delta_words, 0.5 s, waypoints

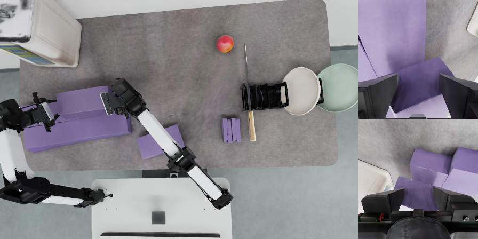R -376 932 157, -70 69 15, 12 32 -94, 55. L -637 922 119, 32 85 42, -11 -40 91, 54. Camera 1059, -10 99 7, 99 10 0

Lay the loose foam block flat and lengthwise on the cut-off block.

R left 7 up 3 near 6 ccw 1 tipleft 1 open 1 L right 11 cw 1 tipright 2 open 1
